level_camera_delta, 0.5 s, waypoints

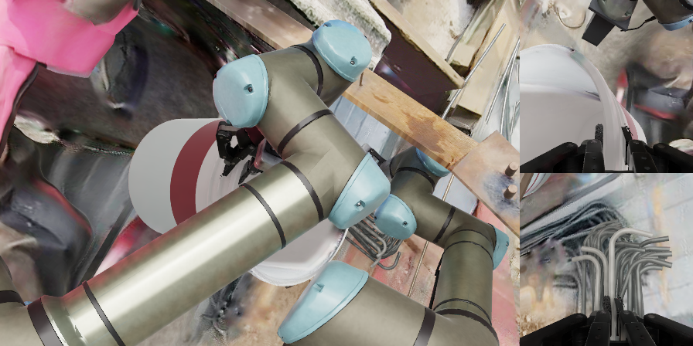R 197 1238 428, -39 92 5, 63 23 74, 6. L -39 862 349, -45 88 -15, -88 -41 23, 21. Camera 1242, 0 93 37, 100 0 0

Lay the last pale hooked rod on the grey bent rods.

R500500500500500500513 L500500500500500500479
